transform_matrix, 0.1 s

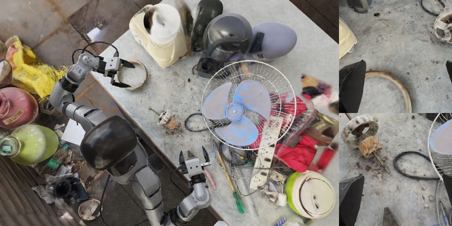R 189 -175 143, 47 72 -51, 87 -46 17, 80. L 204 220 143, 54 -69 -49, -76 -64 6, 80. Camera 150 -93 938, 9 11 -99, 75 -66 -1
right matrix: 0.111 0.873 0.474 0.189 0.523 -0.457 0.720 -0.175 0.845 0.168 -0.507 0.143; gripper: 0.080
left matrix: 0.351 -0.764 0.541 0.204 -0.342 -0.642 -0.686 0.220 0.872 0.056 -0.487 0.143; gripper: 0.080

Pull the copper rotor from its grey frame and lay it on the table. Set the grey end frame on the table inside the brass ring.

right matrix: 0.026 0.923 0.383 0.190 0.548 -0.334 0.767 -0.149 0.836 0.190 -0.515 0.129
left matrix: 0.295 -0.823 0.485 0.196 -0.365 -0.567 -0.739 0.195 0.883 0.041 -0.468 0.132
